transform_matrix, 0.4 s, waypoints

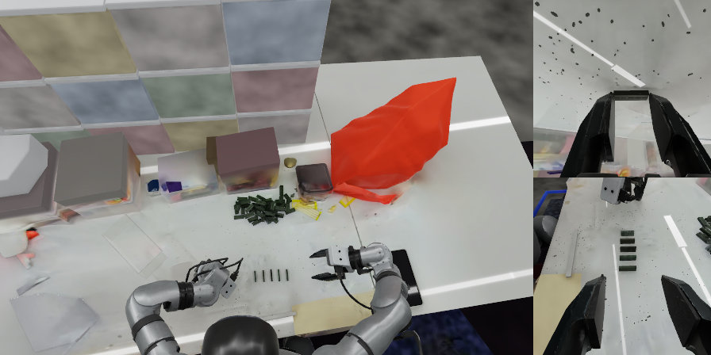R 250 -164 95, -2 88 -47, 100 2 -2, 49. L 273 161 14, 27 38 -88, -80 61 1, 31. Camera 57 -29 1046, 45 -2 -90, -5 -100 -1
right matrix: 0.010 1.000 -0.023 0.250 0.472 0.016 0.882 -0.164 0.882 -0.020 -0.472 0.095; gripper: 0.049
left matrix: -0.542 -0.795 0.273 0.273 -0.700 0.606 0.378 0.161 -0.466 0.014 -0.885 0.014; gripper: 0.031

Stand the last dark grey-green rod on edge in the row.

right matrix: 0.010 1.000 -0.024 0.250 0.472 0.016 0.881 -0.164 0.881 -0.020 -0.472 0.095; gripper: 0.050
left matrix: -0.541 -0.797 0.269 0.273 -0.705 0.604 0.372 0.160 -0.458 0.012 -0.889 0.029; gripper: 0.016
